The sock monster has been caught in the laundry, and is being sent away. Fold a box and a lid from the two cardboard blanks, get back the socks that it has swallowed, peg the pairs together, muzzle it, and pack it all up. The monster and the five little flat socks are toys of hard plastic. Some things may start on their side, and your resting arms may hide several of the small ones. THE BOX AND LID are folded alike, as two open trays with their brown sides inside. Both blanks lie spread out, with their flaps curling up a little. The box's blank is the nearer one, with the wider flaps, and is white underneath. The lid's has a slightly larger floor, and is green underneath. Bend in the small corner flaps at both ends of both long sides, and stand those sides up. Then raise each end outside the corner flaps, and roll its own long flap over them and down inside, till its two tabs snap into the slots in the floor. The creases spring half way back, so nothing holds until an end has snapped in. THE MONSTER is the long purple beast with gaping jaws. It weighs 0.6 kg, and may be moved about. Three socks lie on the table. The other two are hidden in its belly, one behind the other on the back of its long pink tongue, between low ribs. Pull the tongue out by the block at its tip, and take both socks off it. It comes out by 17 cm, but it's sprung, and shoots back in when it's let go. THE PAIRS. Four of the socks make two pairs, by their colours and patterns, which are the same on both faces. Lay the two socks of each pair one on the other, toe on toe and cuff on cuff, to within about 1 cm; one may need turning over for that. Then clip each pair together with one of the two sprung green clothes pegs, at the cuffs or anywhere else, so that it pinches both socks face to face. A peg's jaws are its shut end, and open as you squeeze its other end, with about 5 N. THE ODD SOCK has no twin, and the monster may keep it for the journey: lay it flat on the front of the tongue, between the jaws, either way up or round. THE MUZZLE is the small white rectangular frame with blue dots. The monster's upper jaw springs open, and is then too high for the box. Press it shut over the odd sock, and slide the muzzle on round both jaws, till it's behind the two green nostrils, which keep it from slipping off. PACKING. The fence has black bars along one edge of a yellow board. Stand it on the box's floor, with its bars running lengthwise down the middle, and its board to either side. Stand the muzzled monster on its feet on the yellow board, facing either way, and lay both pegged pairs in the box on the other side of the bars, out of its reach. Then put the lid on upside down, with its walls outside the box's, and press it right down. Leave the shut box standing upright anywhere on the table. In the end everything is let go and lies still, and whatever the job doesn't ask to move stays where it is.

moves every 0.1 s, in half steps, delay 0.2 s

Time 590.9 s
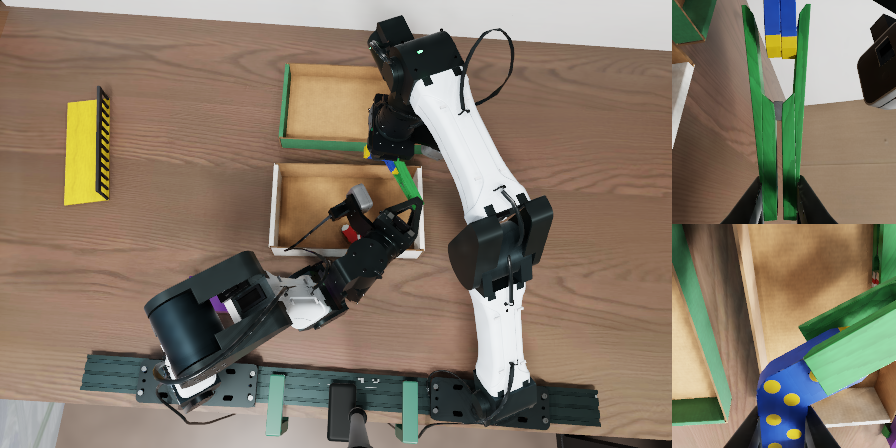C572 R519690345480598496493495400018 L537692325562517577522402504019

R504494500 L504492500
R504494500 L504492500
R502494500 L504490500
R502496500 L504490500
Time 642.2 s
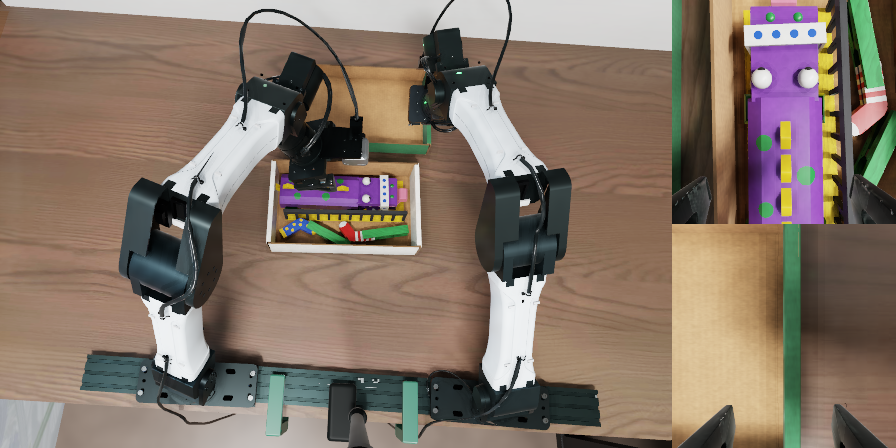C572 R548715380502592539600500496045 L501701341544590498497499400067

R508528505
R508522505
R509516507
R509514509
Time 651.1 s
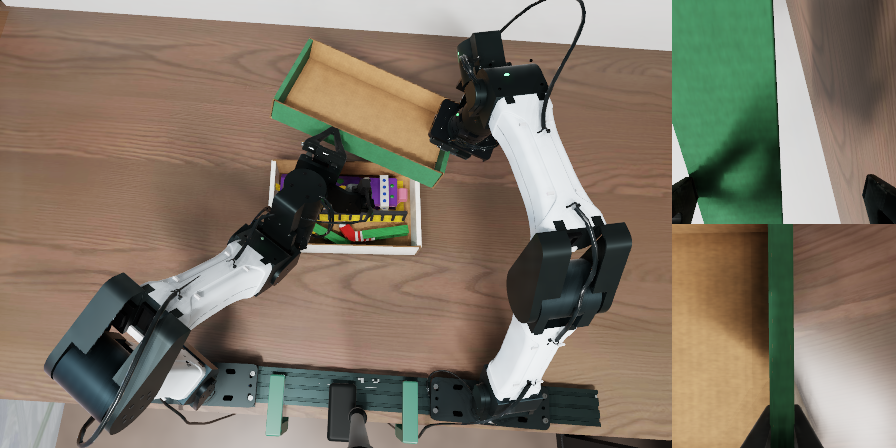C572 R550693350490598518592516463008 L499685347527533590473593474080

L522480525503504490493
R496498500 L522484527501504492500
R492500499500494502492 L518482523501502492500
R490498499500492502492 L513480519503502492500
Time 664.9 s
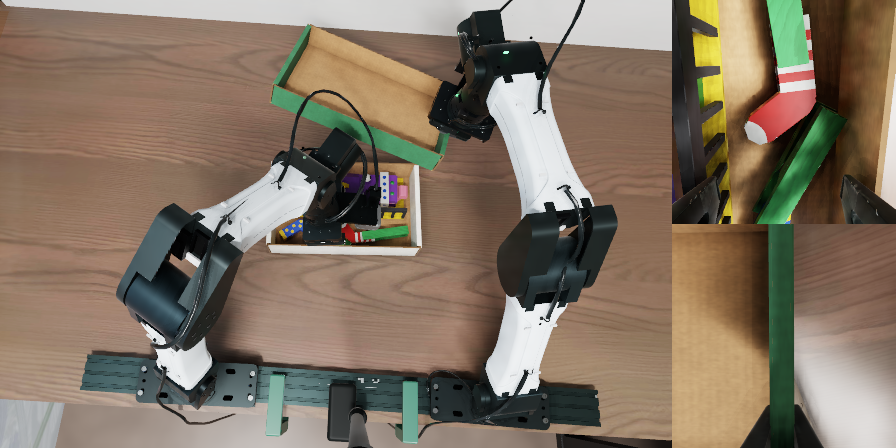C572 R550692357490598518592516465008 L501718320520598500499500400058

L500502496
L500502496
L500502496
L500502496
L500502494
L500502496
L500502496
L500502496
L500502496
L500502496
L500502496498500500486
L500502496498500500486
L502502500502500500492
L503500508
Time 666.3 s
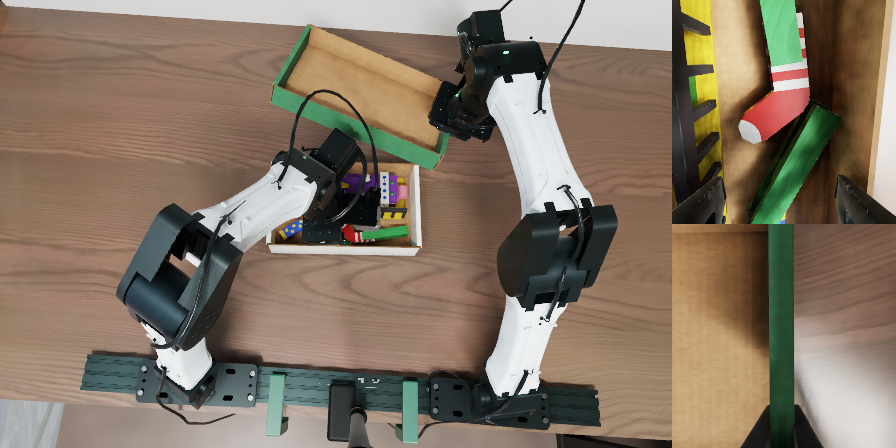C572 R550692357490598518592516465008 L501718319520598498499498400049

L500500506
L500500506
L500478506
L500454506
L501432514512502501500
L505414522520504499500
L508412536538506497509
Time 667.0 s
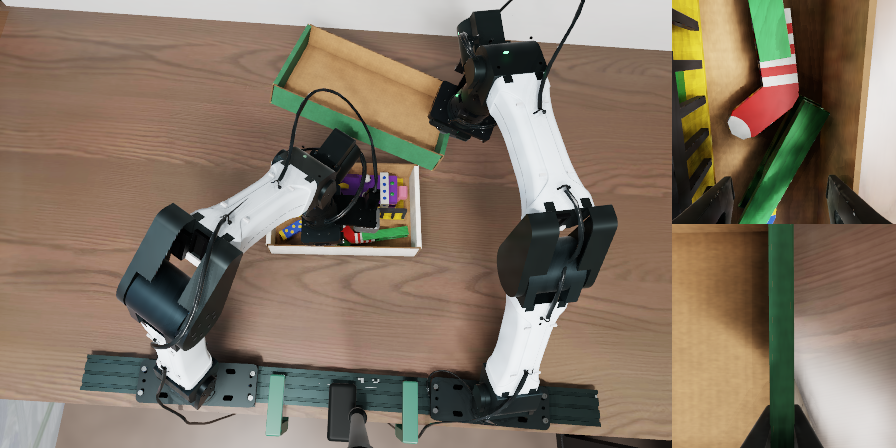C572 R550692357490598518592516465008 L500717318518598495499495400045

L509416549554510496509
L504422556560512500512
L491434551560512504508
L485442547559512508511
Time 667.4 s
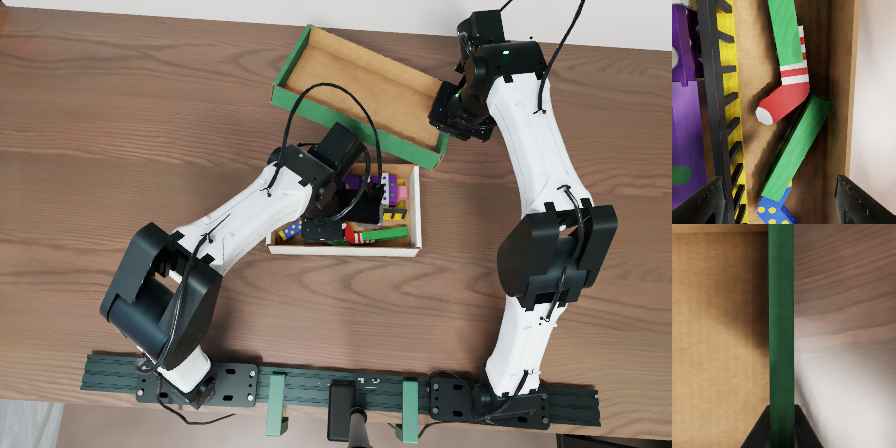C572 R550692357490598518592516465008 L502707320520598508497508400055

L483442545559512510507
L485438545561510510510
L485436545561510510507
L483436545561510510511
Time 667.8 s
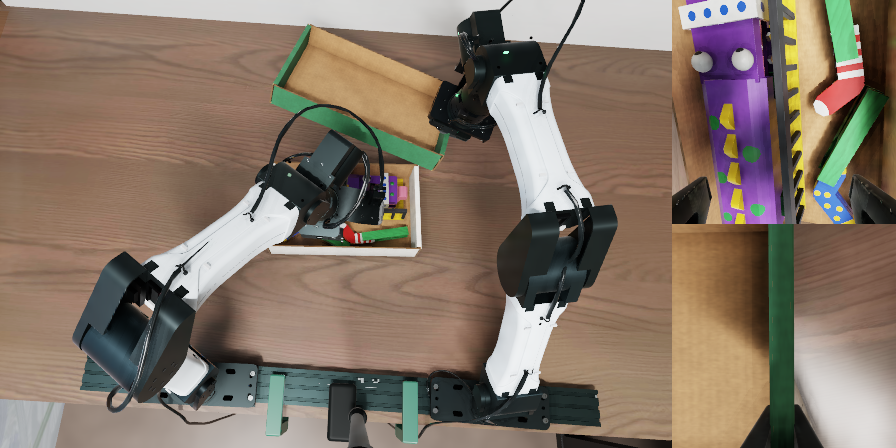C572 R550692357490598518592516465008 L502701326522592531492534406069

L481434543561510510508
L481434541559510512511
L481434539559508512507
L483434539559508512505
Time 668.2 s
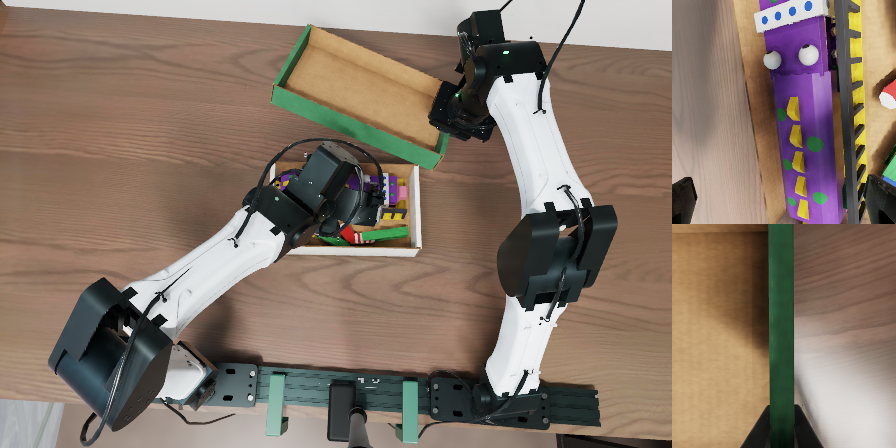C572 R550692357490598518592516465008 L501695332524580554487558420082

L480434537557508512500
L480434535557506514500
L480434535557506514500
L476434534557504514500
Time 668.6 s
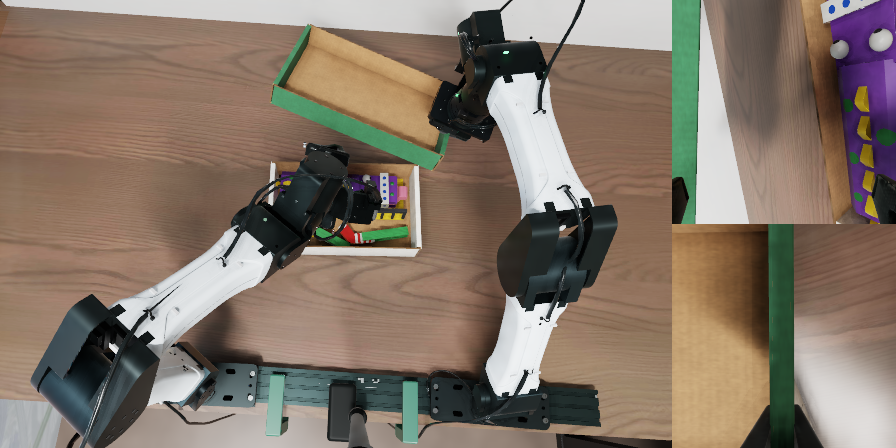C572 R550692357490598518592516465008 L501688337528562573483578440089

L474436534555504514500
L478448532541500513500
L478464532529496512500
L482472531521496509500
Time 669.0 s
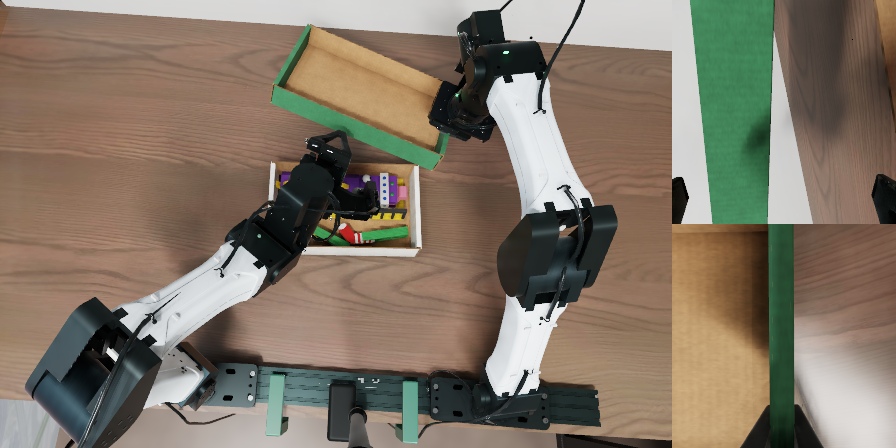C572 R550692357490598518592516465008 L502682342533541585478591464089

L484484531515494507500
L486490529513494507500
L490484529512494505500
L490480529512494503500
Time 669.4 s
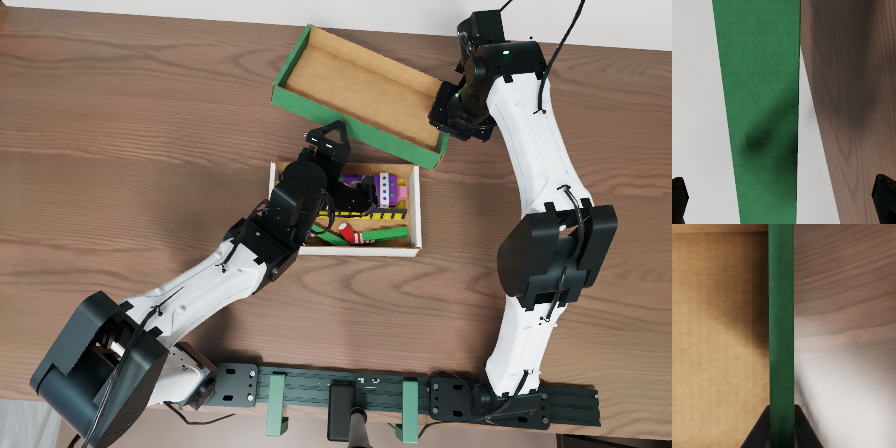C572 R550692357490598518592516465008 L501679345532535588475593473089

L490478525512494501500
L489472521512496499500
L489472517510496499500
L489474515510496499500
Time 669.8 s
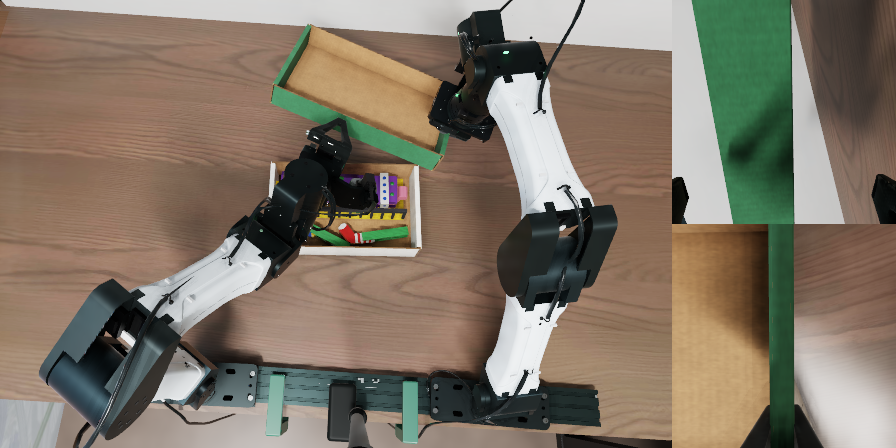C572 R550692357490598518592516465008 L501681347532534589474593474089

L491474513510494499500
L491474513508494499500
L489476513508494501500
L489476513508494499500
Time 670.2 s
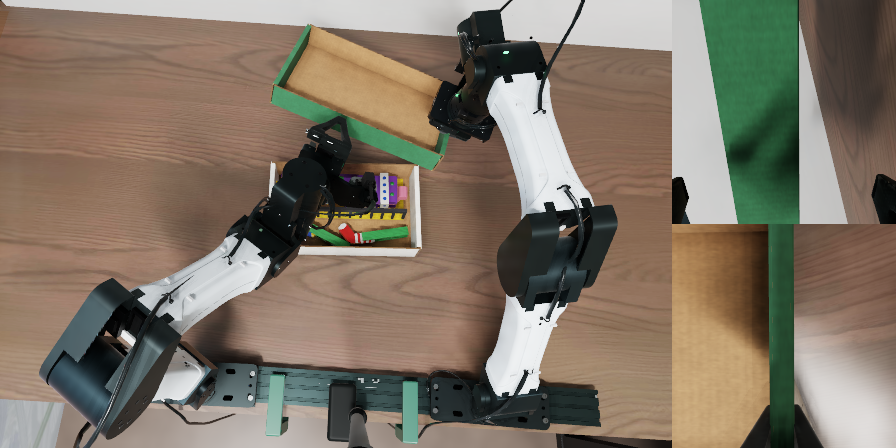C572 R550692357490598518592516465008 L501680348532533589474593475089

L489476513508494499500
L489476513508494499500
L489476513508494499500
L489476513508494499500
L491476513508494499500
L495480510506496500500
L497482508506496500500
L497482508506496500500
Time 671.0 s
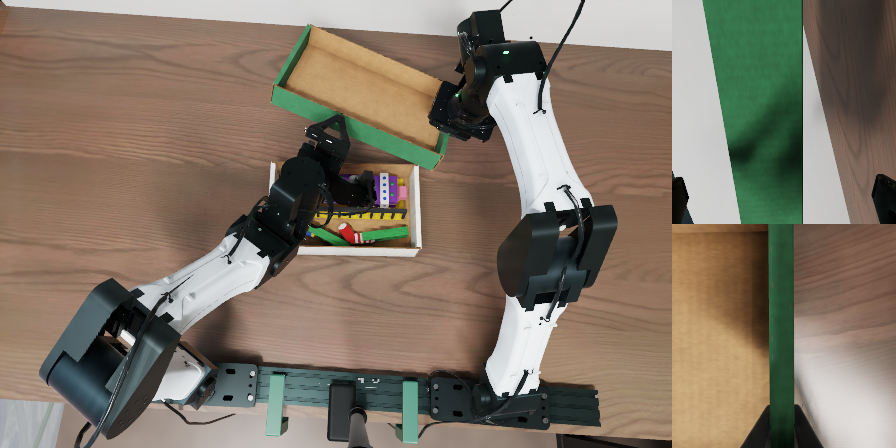C572 R550692357490598518592516465008 L501680348532532589474593476089

L497482508
L496484506
L496484506
L496484506
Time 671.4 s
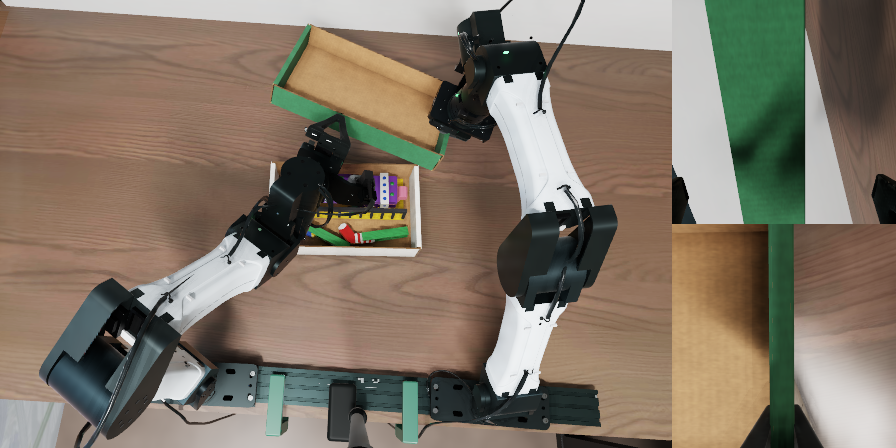C572 R550692357490598518592516465008 L501679349531531590473594477089

L496484506
L496484506
L498484506
L498486506
L500488504
L500490504
L500490502
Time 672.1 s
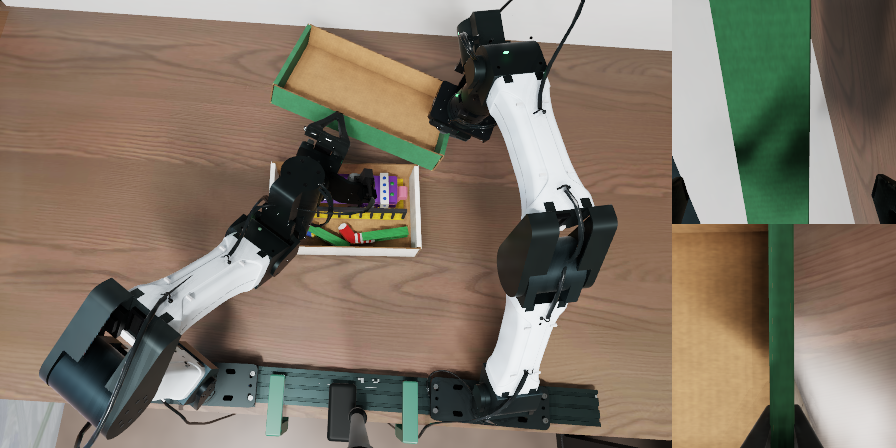C572 R550692357490598518592516465008 L500679349530531590473594477089

L505498518500500494500
L508502530499500492500
L510508531497500490500
L514514525495502492500
L517510521495504492500
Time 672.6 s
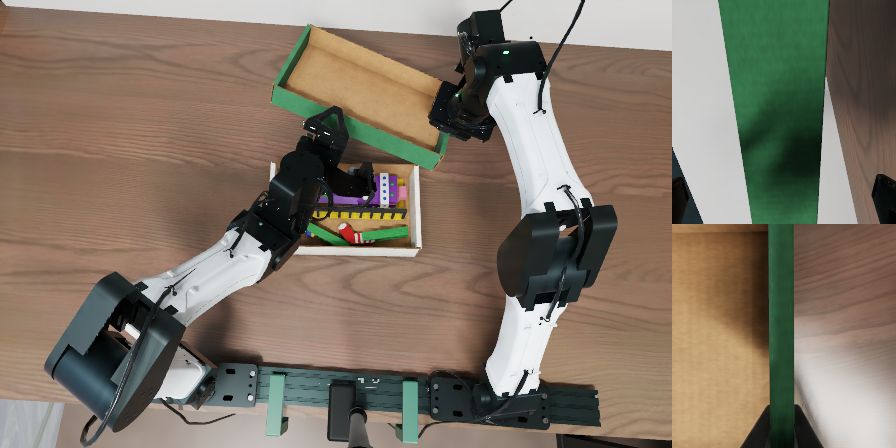C572 R550692357490598518592516465008 L500678352529529591475594478089

L517506521497504492500
L515502513497504492500
L515504511498504494500
L515504513498504494500
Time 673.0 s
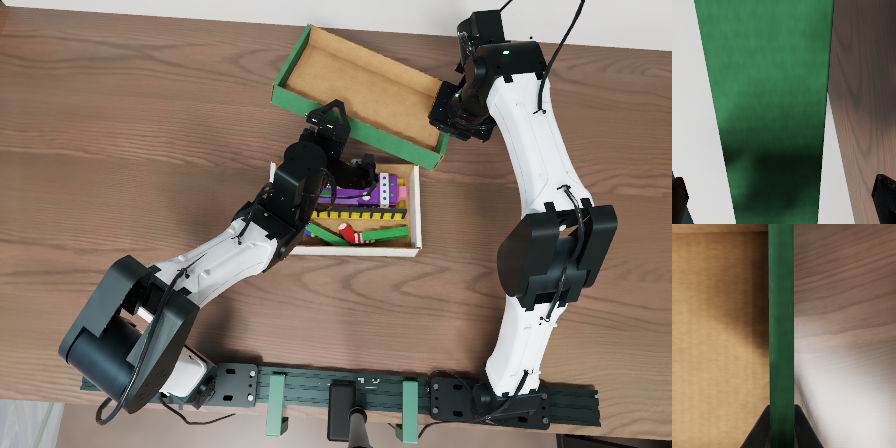C572 R550692357490598518592516465008 L501680356529530591476594477089

L515506517498504494500
L515508517498504494500
L513506513498504494500
L513504507498504494500
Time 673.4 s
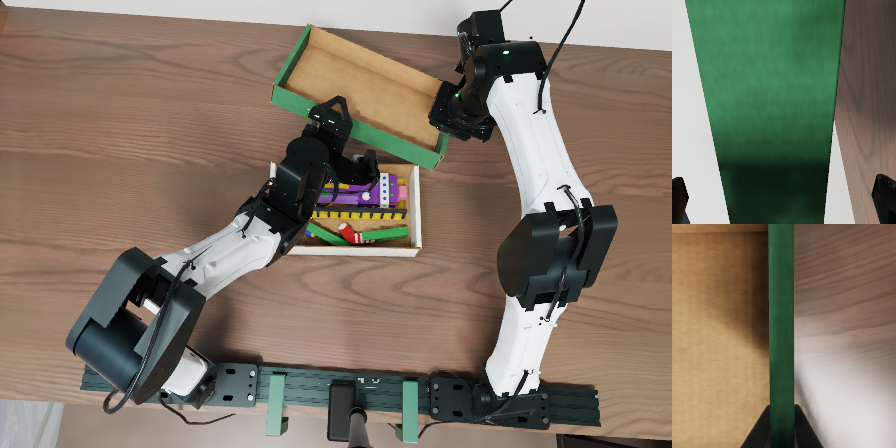C572 R550692357490598518592516465008 L501681358529529591476594477089

L510502503498504494500
L510500501498504494500
L510502501498504496500
L510502501498504496500
L510502501498502496500
L510502501498504496500
L510502501498502496500
L508504501498502496500
L508502501498502496500
L508504501498502496500
L508504501498504496500
L508504501498502496500
L508504501498502496500
L510504501498504496500
L510504499498504496500
L510504499498502496500
L508504501498502496500
L508504501498502496500
L508504499498504496500
L510504501498504496500
L510504501498502496500
L510504499498502496500
L508504499498502496500
L508502501498504496500
L508502499498504496494
L510502499498502496494
L510502499498502496487
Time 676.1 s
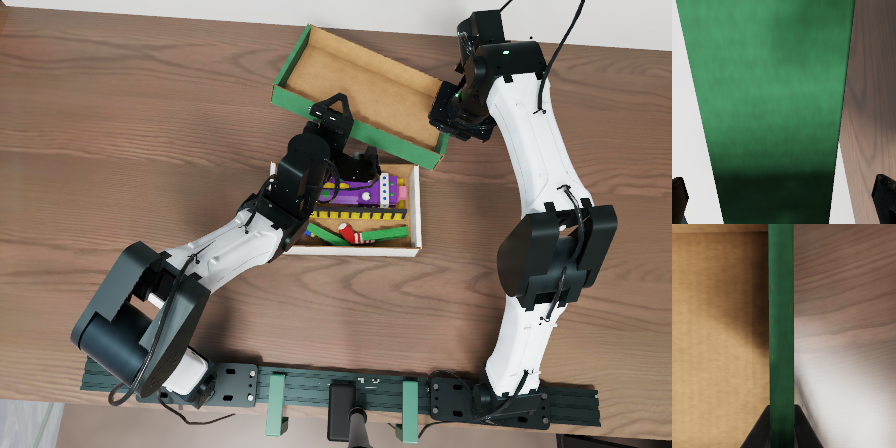C572 R550692357490598518592516465008 L502681359529529591476594477088

L508502501498502496487
L510502499498504496487
L510502499498504496487
L510502499498502496487
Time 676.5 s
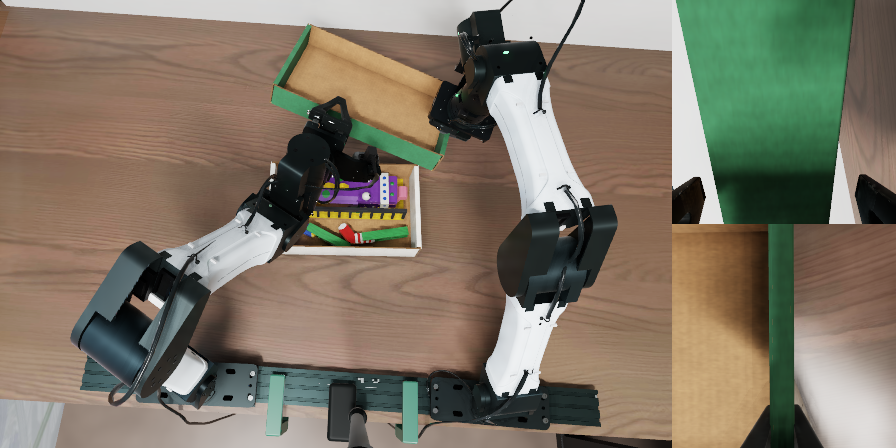C572 R550692357490598518592516465008 L502681359529529591476594477071

L508502499498502496487
L508502499498502496487
L508502499498502496487
L510502499498502496487
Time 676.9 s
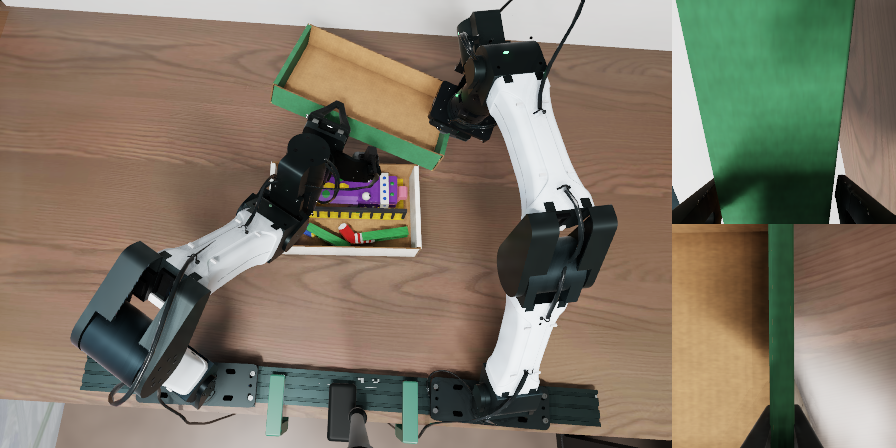C572 R550692357490598518592516465008 L502681359529529591476594477051

L508504499498502496487
L508504499498502496487
L508504499498502496494
L508504499498502496494
